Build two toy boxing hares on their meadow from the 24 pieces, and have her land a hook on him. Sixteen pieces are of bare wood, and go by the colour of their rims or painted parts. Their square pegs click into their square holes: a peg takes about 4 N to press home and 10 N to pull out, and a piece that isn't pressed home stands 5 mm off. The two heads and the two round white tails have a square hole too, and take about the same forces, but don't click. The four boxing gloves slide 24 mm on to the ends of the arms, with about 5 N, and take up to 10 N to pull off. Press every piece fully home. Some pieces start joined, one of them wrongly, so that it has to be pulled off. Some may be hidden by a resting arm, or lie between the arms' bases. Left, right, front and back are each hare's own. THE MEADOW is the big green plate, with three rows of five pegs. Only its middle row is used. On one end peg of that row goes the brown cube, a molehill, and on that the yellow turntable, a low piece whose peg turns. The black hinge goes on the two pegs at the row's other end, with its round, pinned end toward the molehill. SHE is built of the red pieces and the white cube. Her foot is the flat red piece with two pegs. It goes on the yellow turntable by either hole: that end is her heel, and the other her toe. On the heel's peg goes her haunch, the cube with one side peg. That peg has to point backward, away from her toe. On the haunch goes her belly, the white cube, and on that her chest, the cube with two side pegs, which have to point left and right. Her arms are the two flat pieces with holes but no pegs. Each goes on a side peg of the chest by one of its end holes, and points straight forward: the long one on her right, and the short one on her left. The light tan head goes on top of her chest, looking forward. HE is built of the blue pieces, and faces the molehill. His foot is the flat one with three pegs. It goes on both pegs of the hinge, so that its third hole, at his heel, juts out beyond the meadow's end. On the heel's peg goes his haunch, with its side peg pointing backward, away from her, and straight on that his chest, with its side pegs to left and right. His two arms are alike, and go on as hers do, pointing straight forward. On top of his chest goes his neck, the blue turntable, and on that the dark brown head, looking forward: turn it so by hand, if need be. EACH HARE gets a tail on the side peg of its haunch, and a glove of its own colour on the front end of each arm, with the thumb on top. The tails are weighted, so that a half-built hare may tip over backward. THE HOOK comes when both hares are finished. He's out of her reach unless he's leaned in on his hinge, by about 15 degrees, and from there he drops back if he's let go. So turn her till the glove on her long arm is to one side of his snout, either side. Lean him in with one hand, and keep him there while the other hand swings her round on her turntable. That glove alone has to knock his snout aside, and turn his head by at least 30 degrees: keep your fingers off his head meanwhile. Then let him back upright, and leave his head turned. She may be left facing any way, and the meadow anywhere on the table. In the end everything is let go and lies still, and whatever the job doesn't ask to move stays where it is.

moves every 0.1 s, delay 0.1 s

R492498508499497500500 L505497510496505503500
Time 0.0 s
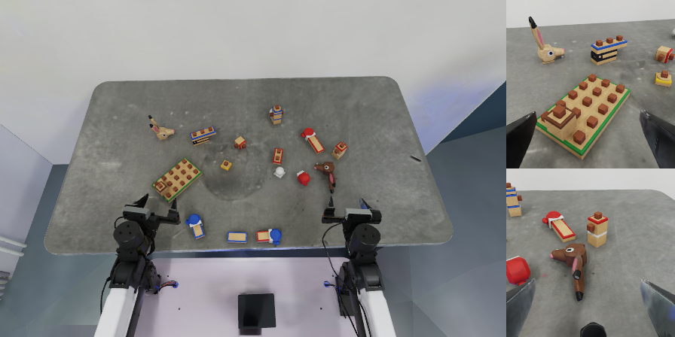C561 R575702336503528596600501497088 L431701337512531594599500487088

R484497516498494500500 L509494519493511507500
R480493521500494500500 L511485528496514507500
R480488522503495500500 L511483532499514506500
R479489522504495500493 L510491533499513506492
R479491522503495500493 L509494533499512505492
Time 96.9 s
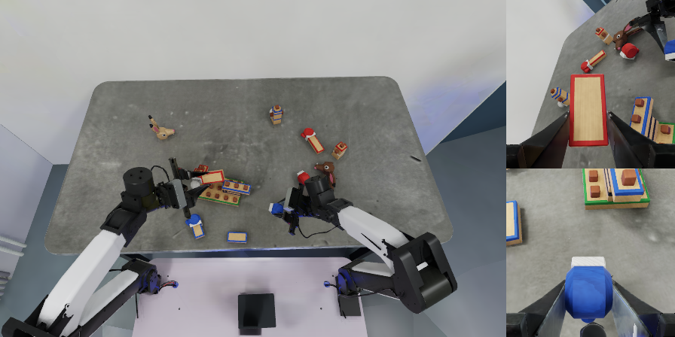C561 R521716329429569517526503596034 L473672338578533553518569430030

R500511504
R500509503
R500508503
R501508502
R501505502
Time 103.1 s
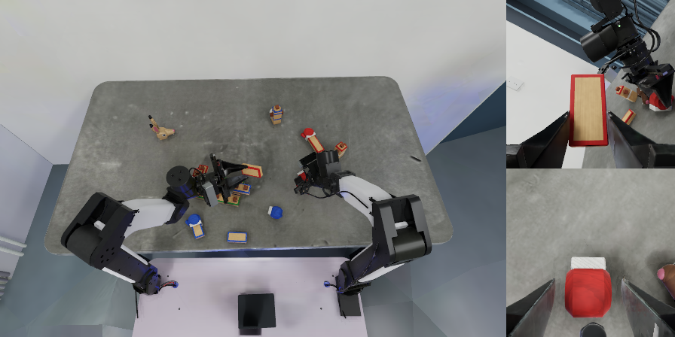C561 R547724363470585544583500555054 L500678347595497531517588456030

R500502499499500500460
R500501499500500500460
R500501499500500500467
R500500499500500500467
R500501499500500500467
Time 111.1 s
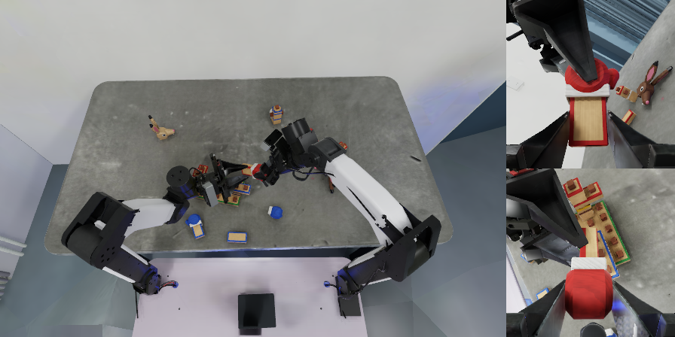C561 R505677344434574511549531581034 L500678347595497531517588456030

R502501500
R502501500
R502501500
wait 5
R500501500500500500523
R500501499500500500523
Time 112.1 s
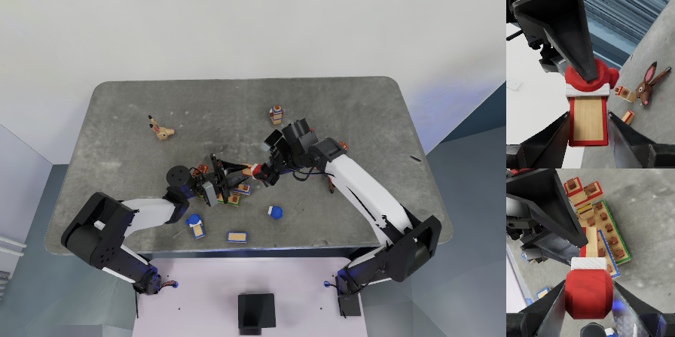C561 R505677344434574511549531581035 L500678346595497531517588456030

R499500500500500500519
R498499499
R503492498
R509486497
R516477495
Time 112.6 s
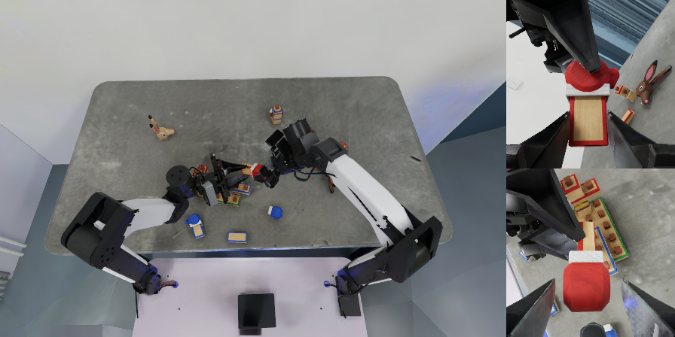C561 R507676344435575512551531581055 L500678347595497531517588456030

R519472493
R522476495500501500500
R524483498500504499500
R523498506502510498500
R522509512504514497500
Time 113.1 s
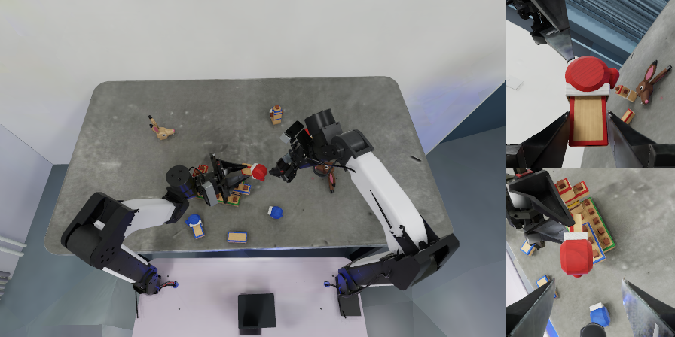C561 R518667344437576517556529578055 L500678347595497531517588456030

R520515517505518497500
R518515519505519497500
R518514520506520498500
R518514520506520498500
R518513520506520498500
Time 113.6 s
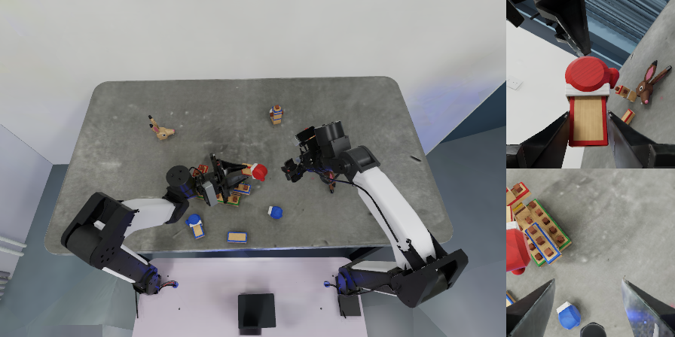C561 R529675351451578538578519560055 L500678347595497531517588456030

R519513520506520499500
R519514520507520499500
R519513520507520498500
R519513520507520498500
R520513519507520498500
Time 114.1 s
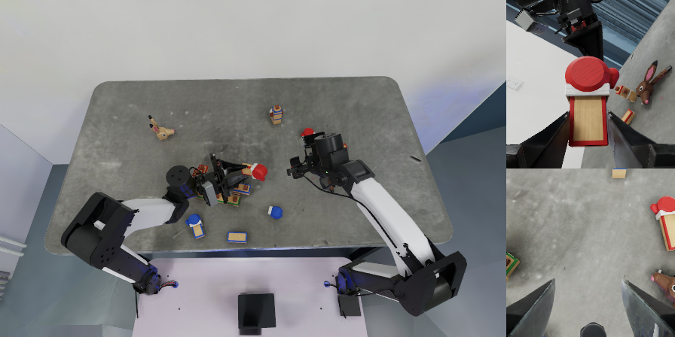C561 R539684359471576558594510533055 L500678347595497531517588456030

R520513519507520499500
R520512519507521499500
R520513519506521498500
R520513519506521498500
R520514518507520498500
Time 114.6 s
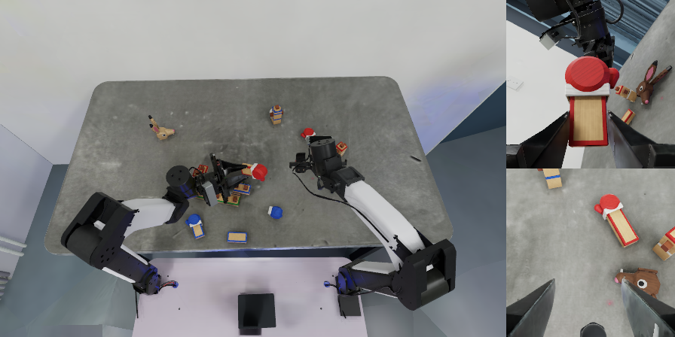C561 R549692367496572569600503502055 L500678347595497531517588456030

R520513518507520498500
R521513518507521498500
R522513517507522498500
R523514516507522498500
R523514516507522497500
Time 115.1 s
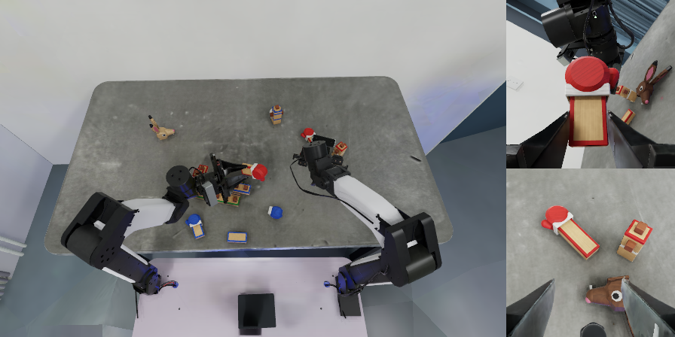C561 R560700374524566572595499469055 L500678347595497531517588456030

R522513516507521497500
R520511516507520498500
R519510515507519498500
R516510512506516498500
R513508510506513498500
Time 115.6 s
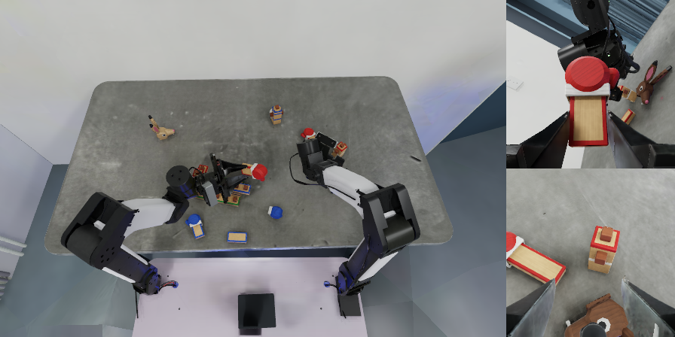C561 R570708381549558565581497441055 L500678347595497531517588456030

R509505507505509499500
R507504506504508499500
R506503506503507498500
R506504504503506498500
R506505503502505498500
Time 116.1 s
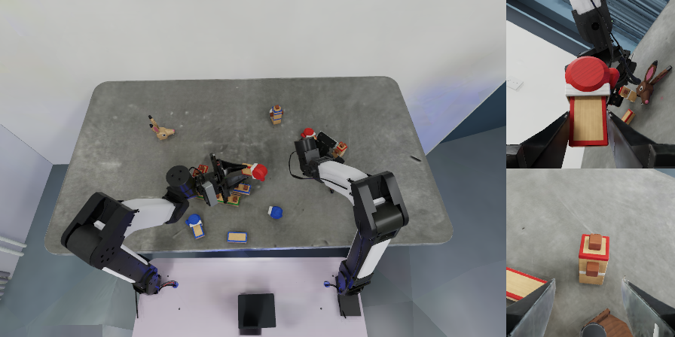C561 R574711384559553560572498431055 L500678347595497531517588456030

R505505504503505499500
R505505504503506499500
R504503503503505499500
R502501502501503499500
hold
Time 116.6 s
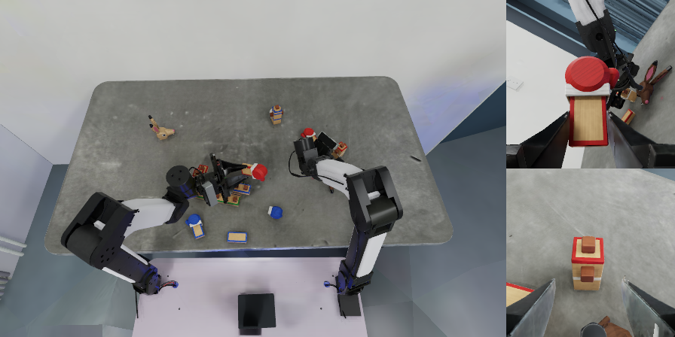C561 R576713385564551557567500426055 L500678347595497531517588456030

hold
hold
hold
hold
hold
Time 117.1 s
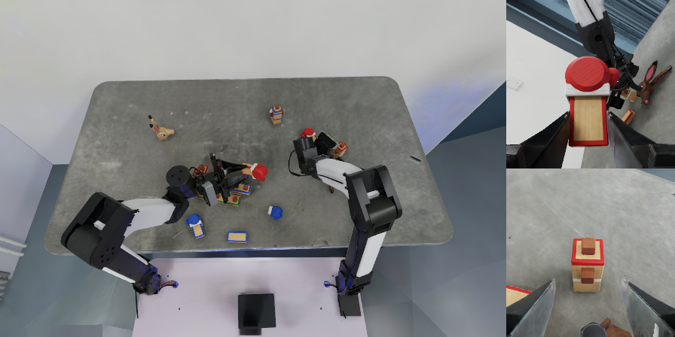C561 R577713385565550557566499425055 L500678347595497531517588456030

hold
R509508508
R519515517
R521516519
R512509514501499501500
R504504509
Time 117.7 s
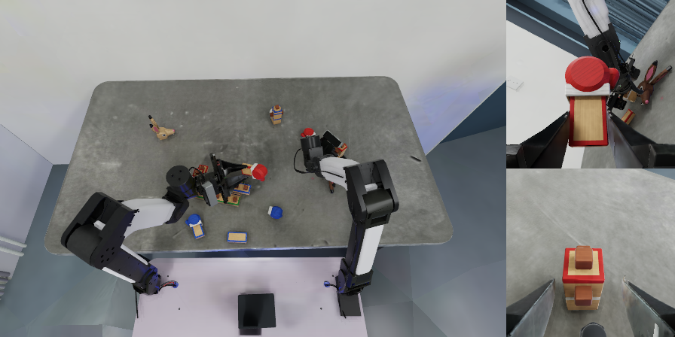C561 R583718390567550555565499424055 L500678347595497531517588456030

R501502506500499501488
R501502504500499501488
R500502501500499500460
R499502500500499500460
R499502500499499500470
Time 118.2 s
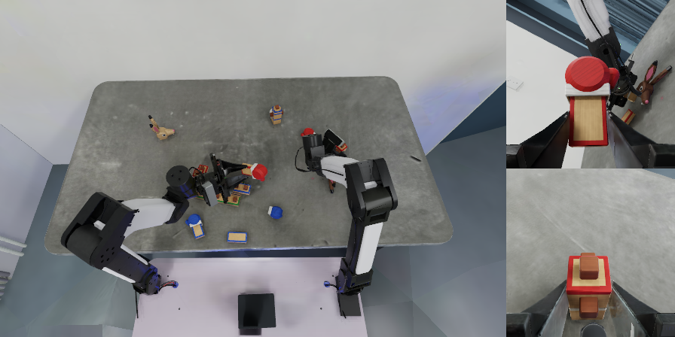C561 R584718392566549556565500424031 L500678347595497531517588456030

R499502500499499500470
R499502499499499500470
hold
R499491499
R499481499
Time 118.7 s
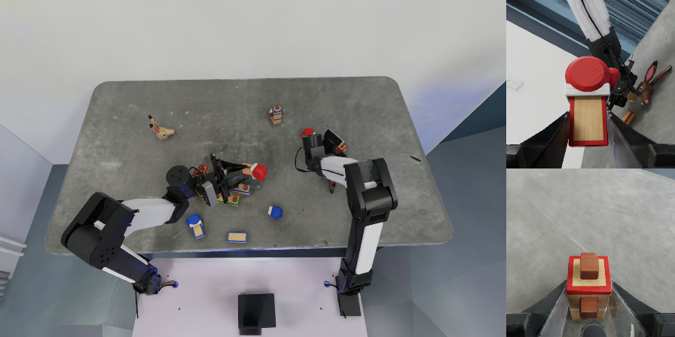C561 R584718392566550556565500424031 L500678347595497531517588456030

R497468500501498500490 L505493505493500499490
R495459502503496499490 L509485511487501499490
R495469502503497499490 L507489510487501499490
R489476499505492497490 L506490509483502500490
R482477496507486495490 L508484510480502500490
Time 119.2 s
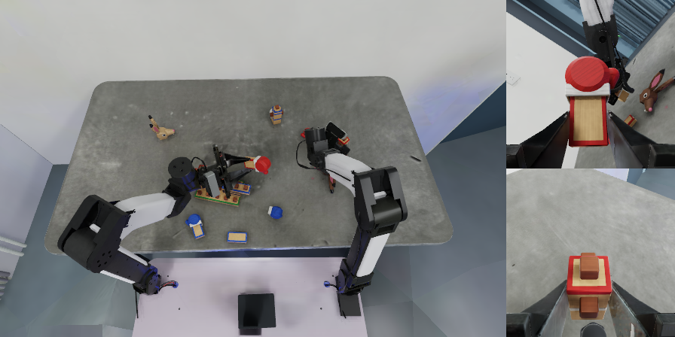C561 R582706391563548560569500428031 L502673350595499531518582446031

R478471496510483493490 L509478510478503499490
R479469496512483492490 L509481508476503499490
R479470494512483492490 L509484507475503500490
R479469494512483492490 L508484506476503500490
R479468493513482492490 L508486507476504499490
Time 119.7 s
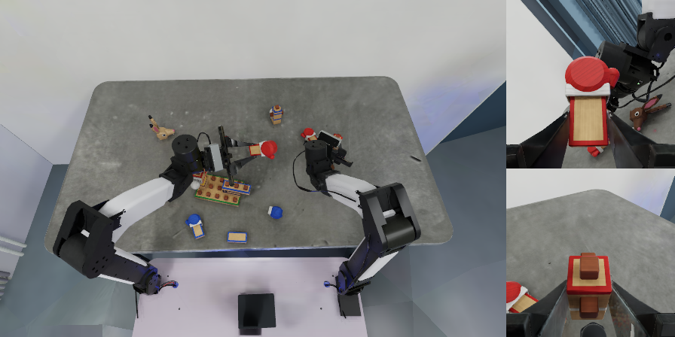C561 R573697386549533581586499448031 L507662356596506527518560422031

R479468492513482492490 L509488507476504499490
R478467492512482493490 L509491509476503500490
R477467493512482493490 L509491510476503500490
R478469492512483492490 L509491510476503499490
R478469491513483492490 L508491509476503499490
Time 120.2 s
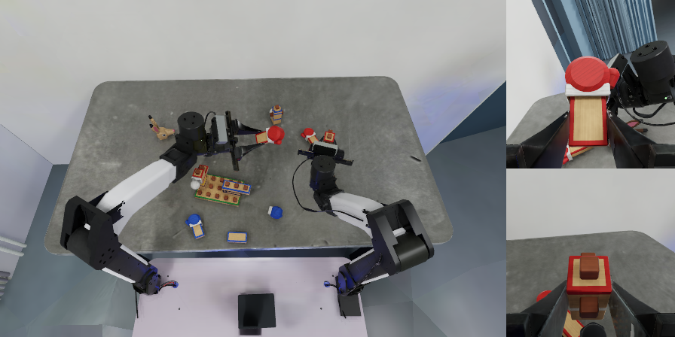C561 R563686382526515595596494474031 L511654360597512520515530406031

R477468490513482492490 L508490509477503499490
R477468490513482492490 L509489509477503499490
R477469489513482492490 L509491510477503499490
R477470489513482492490 L508492510476503499490
R477472488512482492490 L508494509476503499490
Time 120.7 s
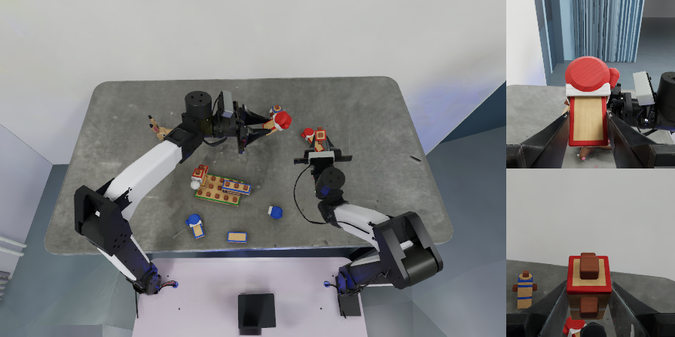C561 R553675377499497600599483500031 L516647366598515512512496401031

R478474488512483492490 L508495509477503499490
R478478488512483493490 L509498509477503499490
R478480487512483493490 L509500510477503499490
R480483488512484493490 L509502509477504499490
R482485489511486494490 L510503509477504499490
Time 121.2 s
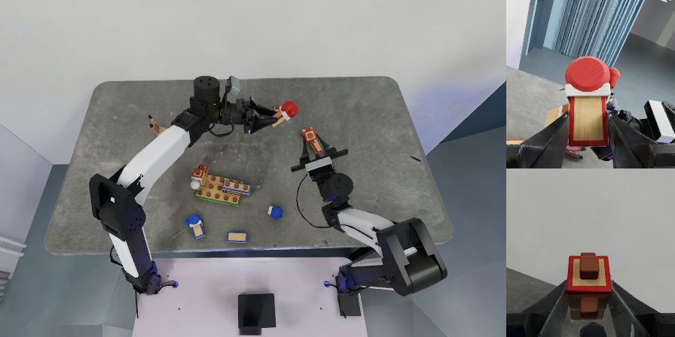C561 R543668372471483594592469523031 L520645371599515503509461408031

R484488489510487494490 L512509503483503500490
R486490489509488495490 L513513497489502500490
R489491490507490496490 L513512494493502500490
R493492493505493498490 L509508497497501500490
R494493493505494498490 L506509499
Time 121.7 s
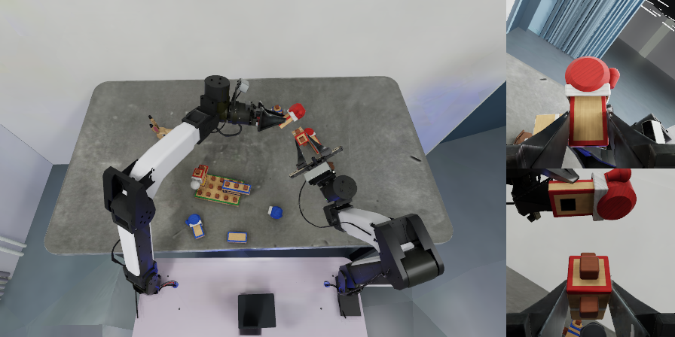C561 R536665368452477585584458536031 L525648371599515496506442419031

R494494493506494498490 L506509499
R493494492506494497490 L506509498
R494494492505494497490 L506507498
R497494494504496499490 L504506499
R499495497503498500490 L504506499
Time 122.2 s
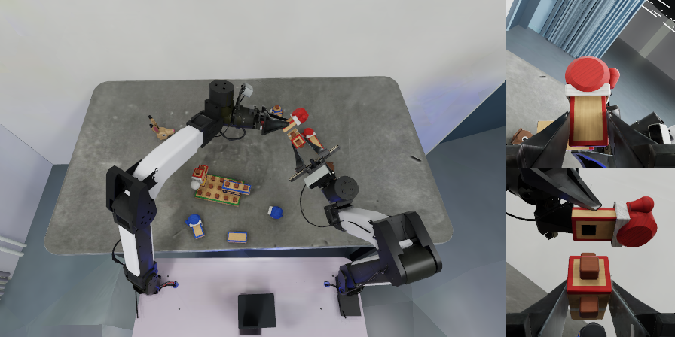C561 R533665365444474578578453541031 L528650369599515496506442419031

R500496498 L505507498
R501496499 L504506499
R501495499 L502503500
R501496499 L501502501
R501496499 L501502501
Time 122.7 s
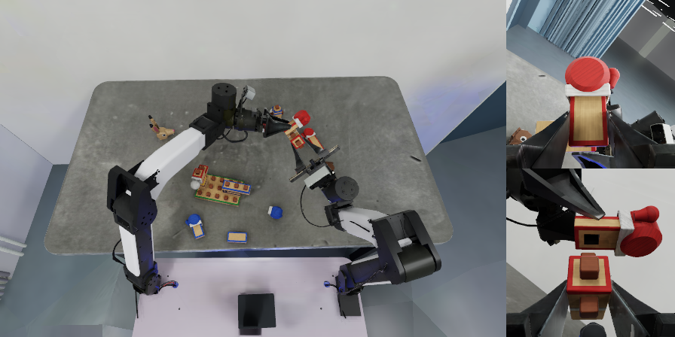C561 R533664365443473578578452541031 L529652369599515496506442419031

R500497499 L500502501
L500502501
L501502501
L501502501
L500502500
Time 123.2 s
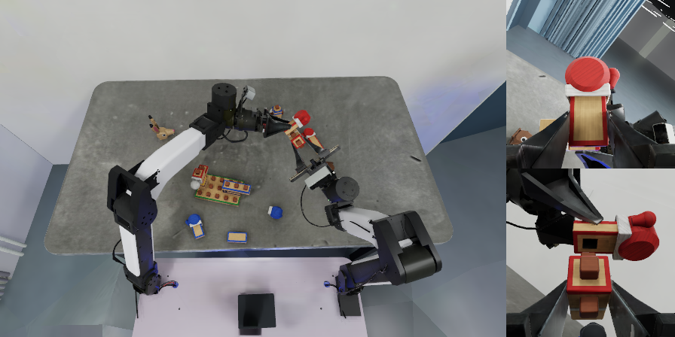C561 R533664364443472577578452540031 L529652369599515497506442419031

hold
hold
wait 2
L501502499499500499490
L503505499
L502503499
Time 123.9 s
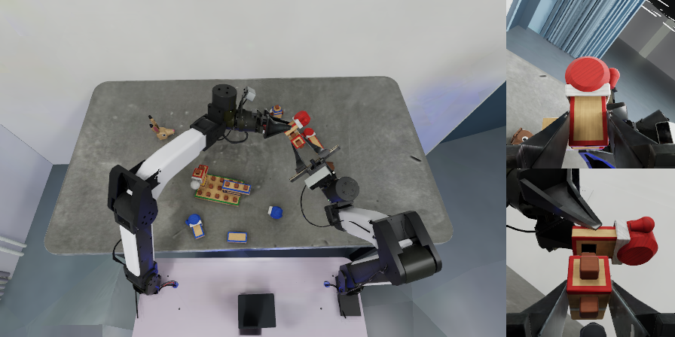C561 R533663364443472577578452541031 L529653369599514497506442419031

L502501499
hold
hold
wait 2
L501502500
L501503500
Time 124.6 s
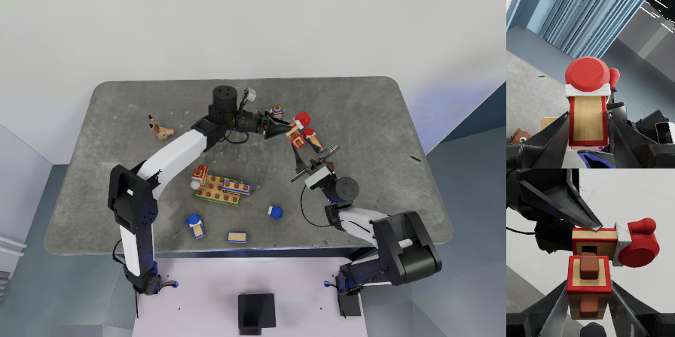C561 R533663364443472577578452541031 L530653369599514496505442419031

L501503500
L502502499
L502502499
L502502499
L503503499
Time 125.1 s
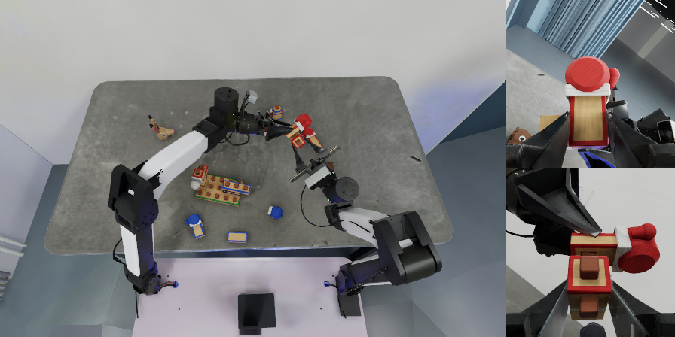C561 R533663364443472577578452541031 L531655368599514496505441419031

L503503498
L502502499
hold
hold
hold
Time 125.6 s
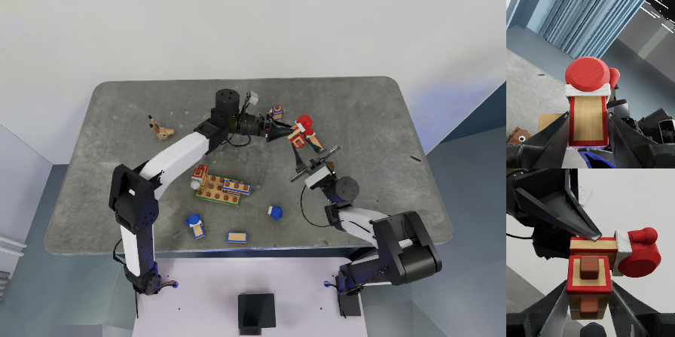C561 R533663364443472577578452540031 L531655368599514496505441419031

R498493499502500501490 L506509495498500501490
R497488498504499501490 L510516490497501502490
R496486497505498501490 L510517488496502503490
R495483496506498501490 L508515488496503503490
R496482496506498501490 L508516488495503504490
R496482496507498501490 L508516488495503504490
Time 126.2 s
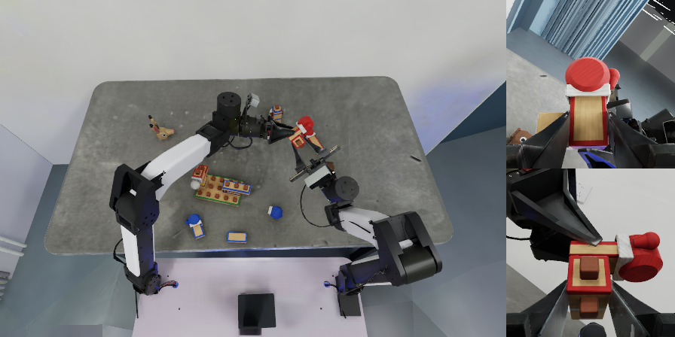C561 R533664365444474578578452540031 L532657368599514498507442419030

R495482495507498501490 L508515488496503503490
R497485496506498501490 L505511490497503503490
R498489497505498501490 L504507492498502502490
R498491497504499501490 L503505494498502502490
R498492497503499501490 L502503495499502502490
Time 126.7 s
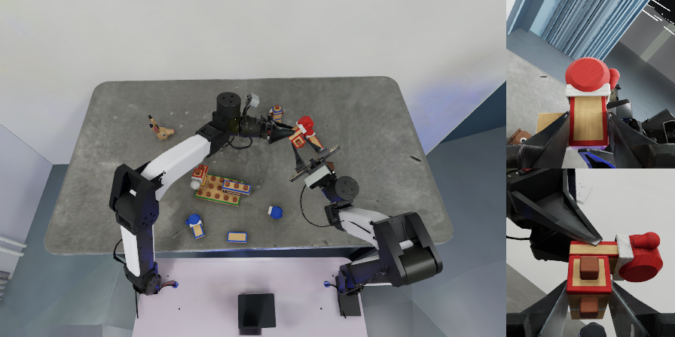C561 R533664365444474578578452540031 L532657368599513499507442419030

R499494498 L501502496499501502490
R499497498502499500490 L500500497500501501490
R500498498 L499499499501500501490
R500500499501500499490 L498497500
L498498500
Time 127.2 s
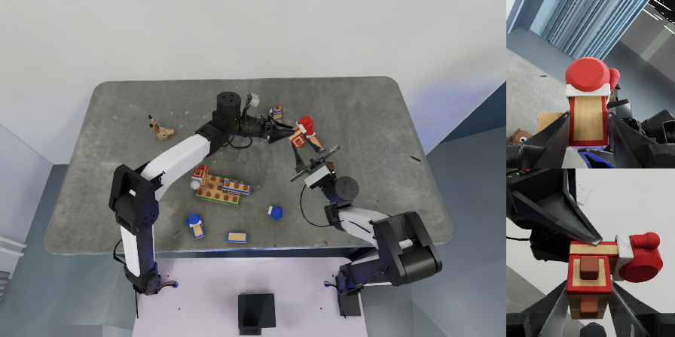C561 R533664365443473578578453540031 L532656367599514498507442419030

L499498500
L499498500
L499498500
L499498500
L499498500
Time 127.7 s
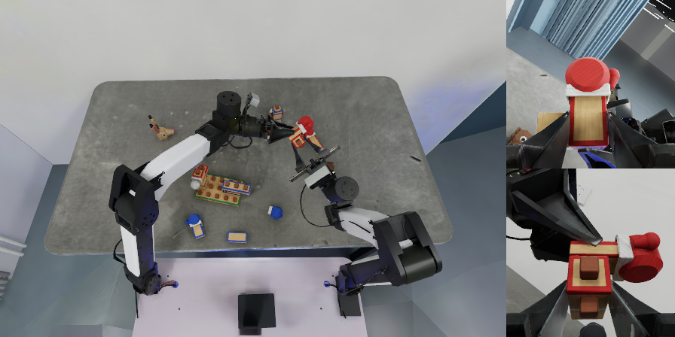C561 R533664365443473578578453540031 L532656367599514498507442419030

L499498500
L499498500
L499499501
hold
hold
